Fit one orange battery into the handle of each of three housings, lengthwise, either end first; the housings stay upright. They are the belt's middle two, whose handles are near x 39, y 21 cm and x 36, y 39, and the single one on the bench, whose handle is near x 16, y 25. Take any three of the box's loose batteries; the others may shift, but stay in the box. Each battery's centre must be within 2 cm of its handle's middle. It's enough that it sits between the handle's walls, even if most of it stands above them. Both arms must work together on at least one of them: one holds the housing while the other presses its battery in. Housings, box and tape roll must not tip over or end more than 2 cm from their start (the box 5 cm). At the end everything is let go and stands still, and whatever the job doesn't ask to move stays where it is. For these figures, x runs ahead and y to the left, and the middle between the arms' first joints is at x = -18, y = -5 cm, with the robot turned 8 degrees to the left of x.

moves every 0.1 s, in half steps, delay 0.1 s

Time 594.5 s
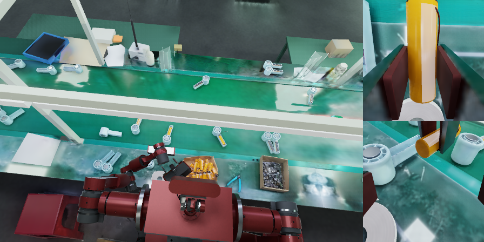C562 R480829346447550568578497563083e567812237 L479828365502598520600500492021e428811328

R401524476496492504500
R434514485498494502500
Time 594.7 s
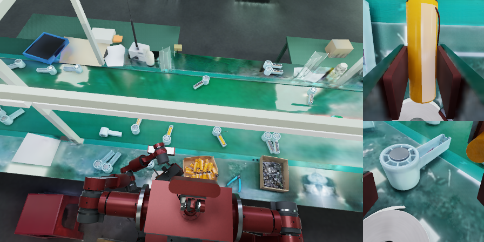C562 R472831344445550567576498564082e564811237 L479828365502598520600500492021e428811328

R459510490
R479502496
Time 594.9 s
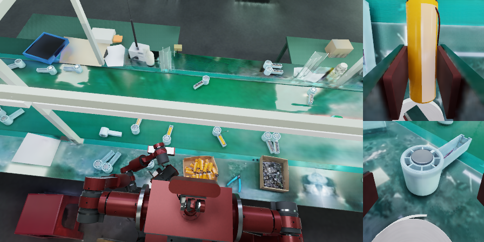C562 R465832343443550565575499566082e561809238 L479828365502598520600500492021e428811328

R496500498
hold
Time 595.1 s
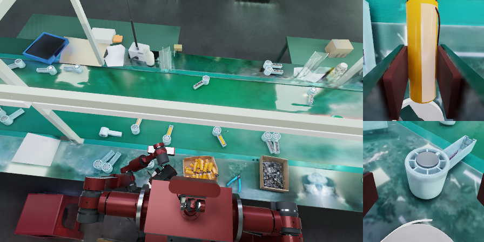C562 R464832343443550565575499566082e559808238 L479828365502598520600500492021e428811328

hold
R493506509
R484512518
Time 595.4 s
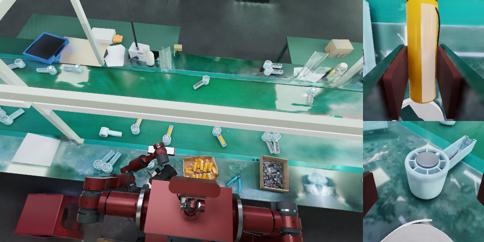C562 R463832343443550565575499566082e559808239 L479828365502598520600500492021e428811328

R475522529500500500492
R470528537500500502492
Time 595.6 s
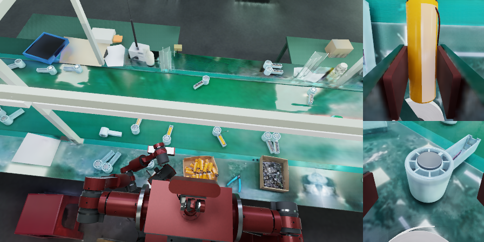C562 R461834345443550565575499566080e558808241 L479828365502598520600500492021e428811328

R473522533
R478516524
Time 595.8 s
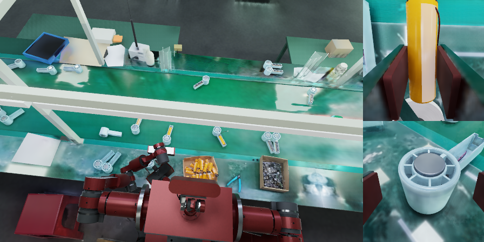C562 R458837349443550565575499566075e557808246 L479828365502598520600500492021e428811328

R484512520
R486510518
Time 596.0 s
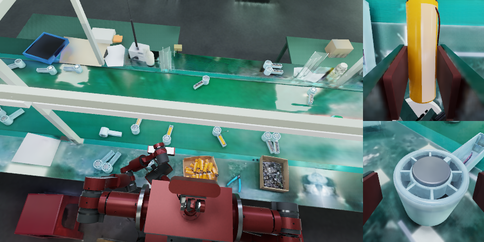C562 R456839351443550565575500566075e555808249 L479828365502598520600500492021e428811328

R493506509500500500478
R498502502500500500478
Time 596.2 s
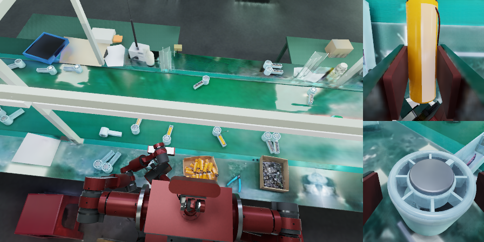C562 R455840353443550565575499566059e555807250 L479828365502598520600500492021e428811328

R498500500500500500493
R500500500500500500495
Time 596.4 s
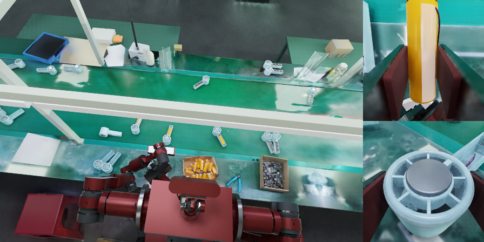C562 R454840353443550565575499566057e554807251 L479828365502598520600500492021e428811328

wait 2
R500500500500500500506 L484502504
L469504507
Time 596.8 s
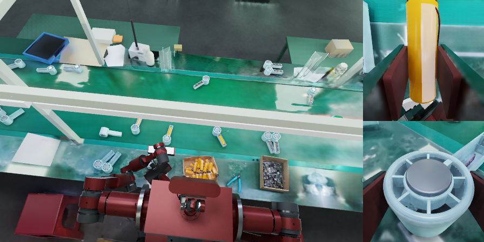C562 R454840353443550565575499566057e554807251 L479828365502598520600500492021e427812329

L439512514
L416516519e435516477
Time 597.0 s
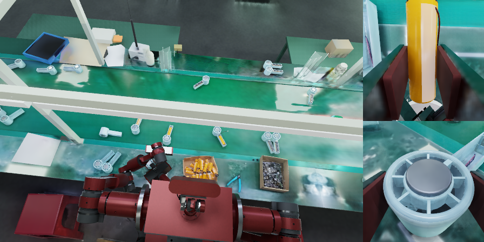C562 R454840353443550565575499566057e554807251 L474828366502598521600500492021e423812328

L416522519500502502490e437516470
L423526516
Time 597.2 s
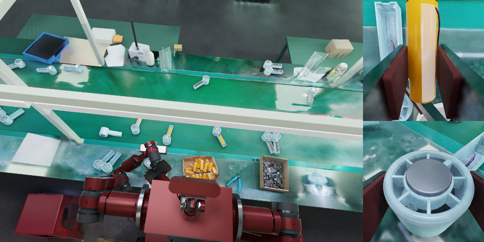C562 R454840353443550565575499566057e554807251 L465830368502598521600500491021e416813326

L453534509
L480542502
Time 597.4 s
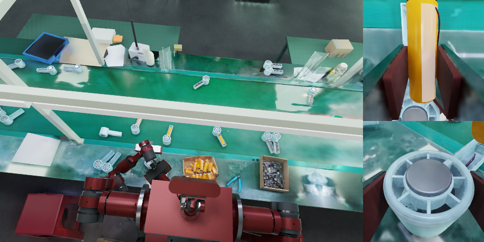C562 R454840353443550565575499566057e554807251 L458833370502598521600500491021e410815324

L494536501
L498526500
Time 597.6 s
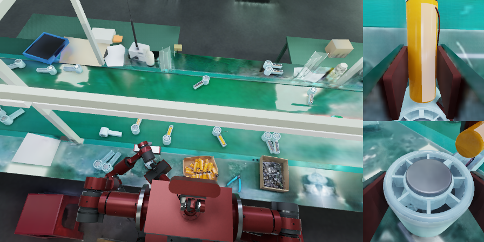C562 R454840353443550565575499566057e554807251 L457837370502598521600500491021e406815321

L500514500502500500514
L498504498502500500511e505506485
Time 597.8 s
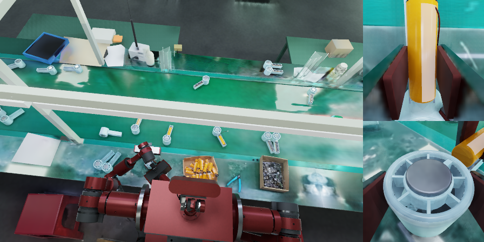C562 R454840353443550565575499566057e554807251 L457840370502598521600500491026e405816320

L498502500e507506489
hold
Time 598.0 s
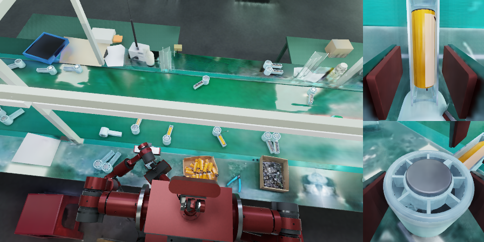C562 R454840353443550565575499566057e554807251 L456840370501598522600501491033e405816319

hold
hold
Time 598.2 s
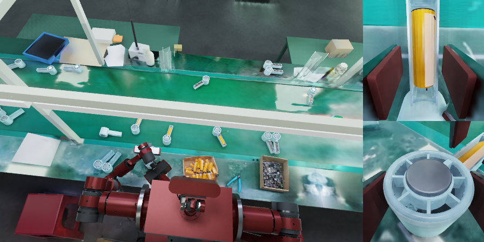C562 R454840353443550565575499566057e554807251 L456840370502598522600500491032e406817319

L500498500500500500489
L500494500500500500489
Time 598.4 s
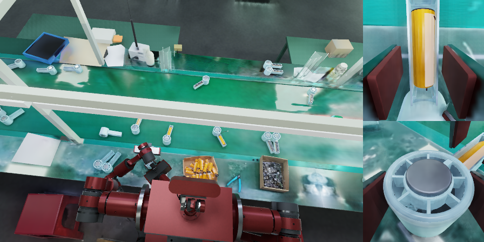C562 R454840353443550565575499566057e554807251 L456840370502598522600500491029e406817319

L500496500500500500482
L500500500500500500484
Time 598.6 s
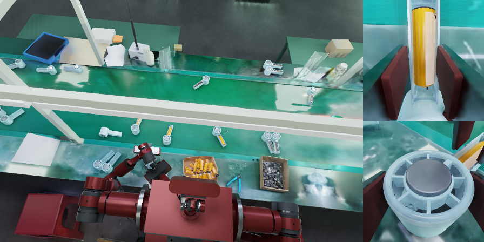C562 R454840353443550565575499566057e554807251 L456840370501598521600501491009e406817319

L500506500500500500491
L500510500500500500495
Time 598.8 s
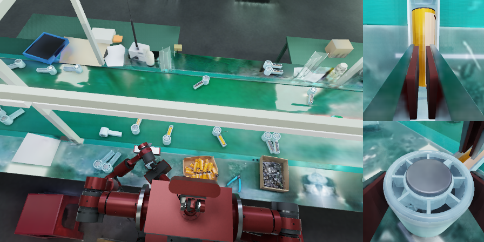C562 R454840353443550565575499566057e554807251 L456840370502598522600500491003e406817319

L500508500
L500508500
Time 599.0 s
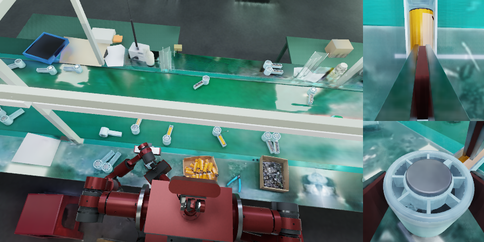C562 R454840353443550565575499566057e554807251 L457841370502598522600500491000e406817318

L500506500
L500504500e509506489
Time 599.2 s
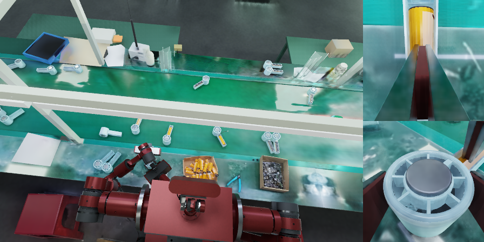C562 R454840353443550565575499566057e554807251 L457842370502598522600500491000e405817317

Le509504491
hold
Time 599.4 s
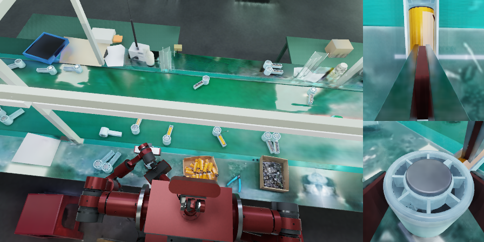C562 R454840353443550565575500566057e554807251 L457842370502598522600500491000e406817317

hold
hold
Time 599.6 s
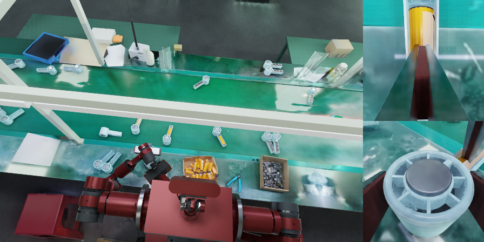C562 R454840353443550565575500566057e554807251 L457842370502598522600500491000e406817317

R500500500500500500516 L500482500
R500498500500500500516 L500466500
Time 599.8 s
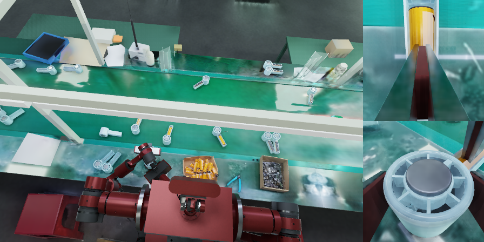C562 R454840353443550565575500566063e554807251 L456841370501598522600501491000e407817317

R509490489498500500509 L500438500500500500540
R520484480498500500505 L500416500500500500540
